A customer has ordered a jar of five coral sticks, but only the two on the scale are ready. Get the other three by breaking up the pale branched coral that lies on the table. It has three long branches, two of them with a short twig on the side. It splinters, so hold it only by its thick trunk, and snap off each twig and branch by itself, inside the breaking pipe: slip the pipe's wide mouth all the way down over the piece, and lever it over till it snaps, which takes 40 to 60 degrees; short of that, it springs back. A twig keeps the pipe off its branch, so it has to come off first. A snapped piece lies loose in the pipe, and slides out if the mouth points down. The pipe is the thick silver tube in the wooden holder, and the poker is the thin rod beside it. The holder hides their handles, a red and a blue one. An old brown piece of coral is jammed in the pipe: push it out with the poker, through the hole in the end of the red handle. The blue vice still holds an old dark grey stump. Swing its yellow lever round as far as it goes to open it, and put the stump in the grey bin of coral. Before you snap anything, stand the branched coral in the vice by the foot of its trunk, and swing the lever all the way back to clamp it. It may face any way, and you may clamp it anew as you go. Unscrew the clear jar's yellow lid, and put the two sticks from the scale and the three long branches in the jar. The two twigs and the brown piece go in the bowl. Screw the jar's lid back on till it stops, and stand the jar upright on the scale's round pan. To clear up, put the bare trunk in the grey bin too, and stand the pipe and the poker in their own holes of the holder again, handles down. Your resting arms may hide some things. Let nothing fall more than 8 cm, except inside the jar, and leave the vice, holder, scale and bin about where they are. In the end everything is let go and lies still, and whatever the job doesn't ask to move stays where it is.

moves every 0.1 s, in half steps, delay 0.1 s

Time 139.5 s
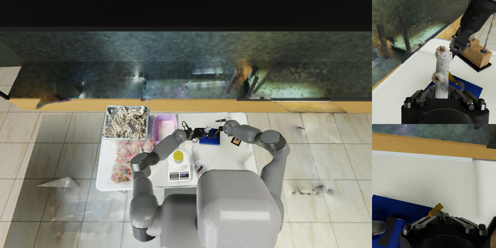C565 R566850401495593537599500513000e603713319 L538840391573557538546500411026e437753302

R487500507
R490498503
R490496501
R490496501
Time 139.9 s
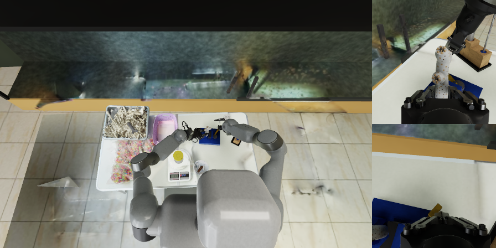C565 R565851403496593537599499513000e601713320 L538840391573557538546500411026e436753302

R490496501
R490496501
R490496501
R490496501
R490496501
R492496501
R492498503
R492498503
R492498503
R492498503
R492498503
R492498501
R492498501
R492498503
R511480493 L500474500
R527462482 L500448500
R525434454500500500516 L490422503502502502490
R525418426500502498516 L480410507502504504490
R511418398498502498534 L437418512507514515490
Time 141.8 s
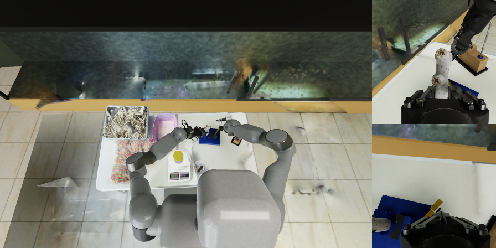C565 R564841397494592537599501513007e609706317 L536831390572559537545500411026e430749302

R511424389498502498524 L407428512511522523490
R509434392498500498531 L379444516512524531490e433436508
R511440398498502498520 L379452514512528531490e442440504
R511456425498502498520 L379456516510528531490
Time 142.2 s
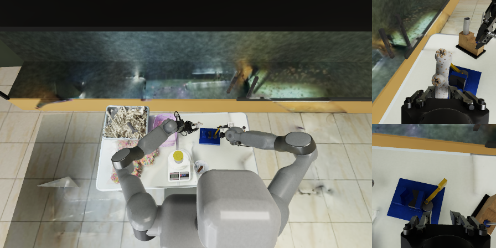C565 R563825377494592538599501513045e622694309 L516819392566569530529513405026e416737304

R512472447498502500511 L372462520512528533490
R518490473498502498506 L371470517512528533490
R519502487 L369478513512528533490
R518506493 L365484517512528535490e472462494
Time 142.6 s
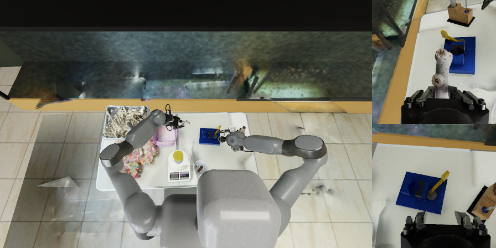C565 R562819369493593537599502513059e628691305 L490813394554581522504524403026e408725305

R518508493 L362488519512526535490e476470492
R518508493 L366492519512526535490
R518508493 L365498517512526535490
R518508493 L363504515510526535490
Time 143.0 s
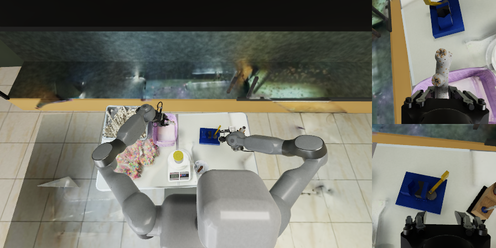C565 R562819369493593537599502513059e628691304 L462812397536591520476530408026e403718304

R516508493 L361506515510526535490
R512506497 L363508515512526535490e483494485
R506504498 L363512515512526533490e481500481
R506504498 L367516511510524531490
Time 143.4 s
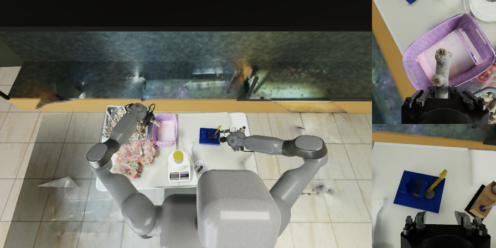C565 R563820369494593537599501513059e628691304 L435814399516596523450528418026e399714301

R506504498 L363518511510522533490
R506504498 L363516513510522533490
R506502498 L363514513510524531490
R504500500 L361512511510522529490
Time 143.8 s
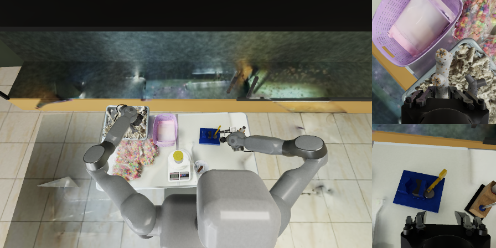C565 R564820369494593537599501513059e628691304 L411817401500596528433521429026e396713299

R502500500 L359512509510520529490e487508481
L359510511510520529490e489512483
L363512509508520527490
L373514506508516525490
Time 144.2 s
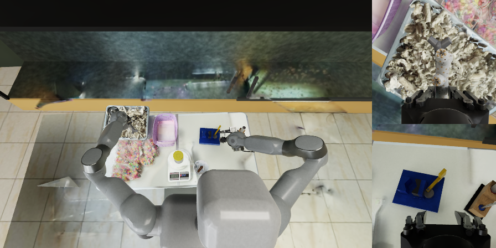C565 R564820368495593537599501513059e628691304 L384820404487592537418510444026e394714296

L383516504507514522490
L428530499503508514490
L464540500502502506490
L492542501
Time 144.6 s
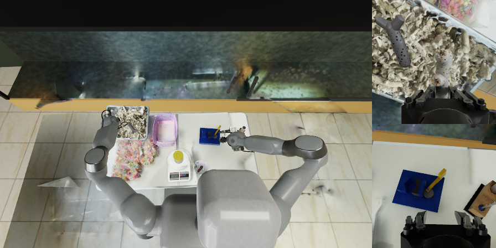C565 R564820368495593537599501513059e628691304 L363825405478588543411500454026e395716296

L492536501
L490518501
L494508498
L500508494498500500524
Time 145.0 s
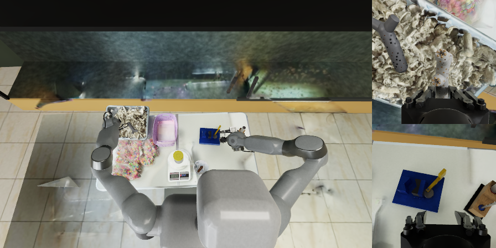C565 R564820368495593537599501513059e628691304 L362830407478587544411500454026e399720299

L500508494498500500524
L501506492498500500521
L499506492498500502507
hold
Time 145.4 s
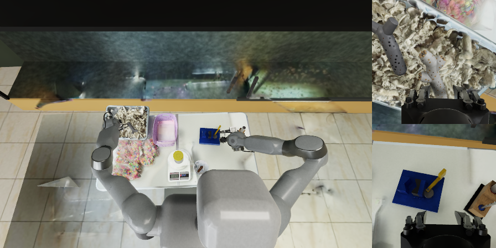C565 R564820368495593537599501513059e628691304 L362831406478588543411500454049e399721299

hold
hold
hold
hold
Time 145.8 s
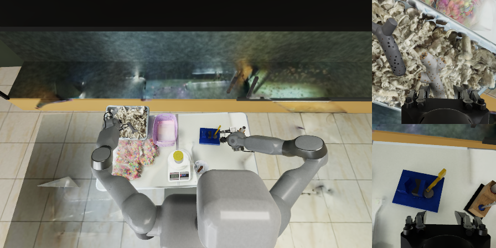C565 R564820368495593537599501513059e628691304 L362831405477587543411499454050e399721299

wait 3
L502474496
L505450492
L515426479
L530416468
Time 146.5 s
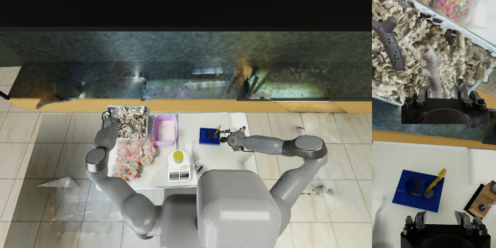C565 R564820368495593537599501513060e628691304 L360824403476587542412498453050e394716294

L541422453
L548430445
L543452455
L534464472
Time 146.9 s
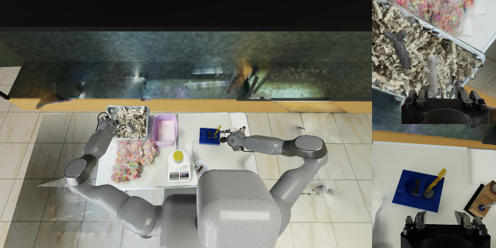C565 R564820368495593537599501513060e628691304 L365810393476587542412498453050e383706281

L521482487
L508494497
hold
hold
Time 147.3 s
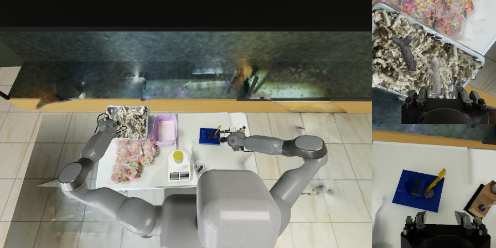C565 R564820368495593537599501513060e628691304 L368806390477587543411499454050e381704277

hold
hold
hold
hold
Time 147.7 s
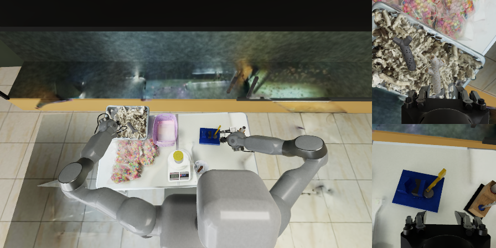C565 R564820368495593537599501513060e628691304 L368806390477587543411499454050e381704277

hold
hold
hold
hold
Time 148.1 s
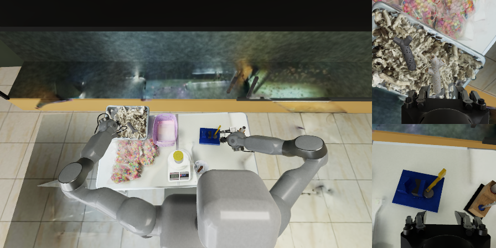C565 R564820368495593537599501513060e628691304 L368806390477587543411499454050e381704277

hold
hold
hold
hold
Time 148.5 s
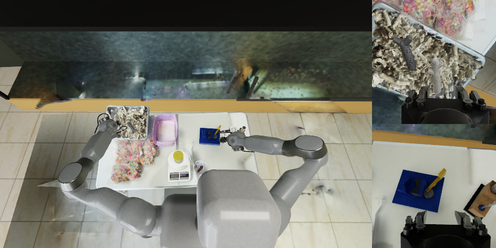C565 R564820368495593537599501513060e628691304 L368806390477587543411499454050e381704277

done
